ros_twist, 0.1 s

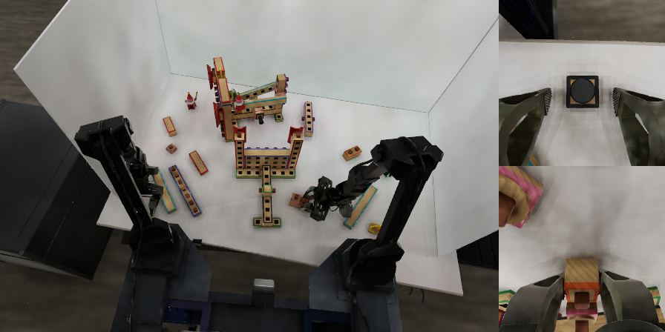R 227 -138 16, 11 49 -86, -97 25 2, 31. L 153 419 18, -51 3 -86, 7 100 -1, 61. Camera -197 31 996, 50 3 -87, 7 -100 1

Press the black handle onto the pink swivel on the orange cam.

right_twist: {linear: {x: 0.008, y: -0.001, z: 0.002}, angular: {x: 0.00, y: 0.00, z: 0.00}}
right_gripper: {position: 0.000}
left_twist: {linear: {x: -0.004, y: -0.004, z: 0.003}, angular: {x: 0.00, y: 0.00, z: 0.00}}
left_gripper: {position: 0.062}
